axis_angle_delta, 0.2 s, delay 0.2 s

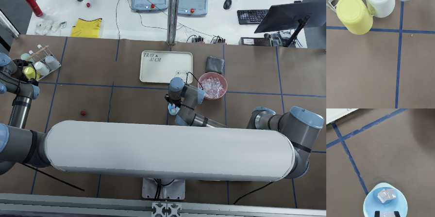R 432 -44 123, 0 0 -100, -44 -90 0, 23. L 457 840 230, -4 1 -100, 6 -100 -1, 88. Camera -173 14 1633, 36 1 -93, 4 -100 1

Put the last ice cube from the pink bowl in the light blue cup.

right position: 0.1 0.6 -2.2; rotation: 0.96 -0.29 0.06 0.1; gripper: 0.0
